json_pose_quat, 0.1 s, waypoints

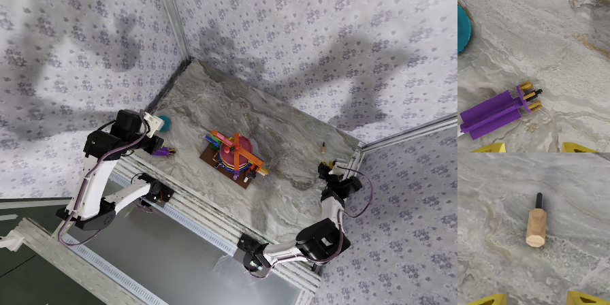R 548 -408 58, 81 29 -51, 34 -94 0, 28. L 205 320 251, 38 0 -92, 3 -100 1, 26. Camera 168 -44 942, 20 11 -97, 50 -87 0
{"right": {"position": [0.548, -0.408, 0.058], "rotation": [0.084, -0.856, -0.149, -0.489], "gripper": 0.028}, "left": {"position": [0.205, 0.320, 0.251], "rotation": [0.001, 0.981, 0.014, 0.196], "gripper": 0.026}}

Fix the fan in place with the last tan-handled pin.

{"right": {"position": [0.557, -0.404, 0.054], "rotation": [0.083, -0.853, -0.150, -0.493], "gripper": 0.041}, "left": {"position": [0.206, 0.321, 0.251], "rotation": [-0.003, 0.980, 0.015, 0.198], "gripper": 0.025}}
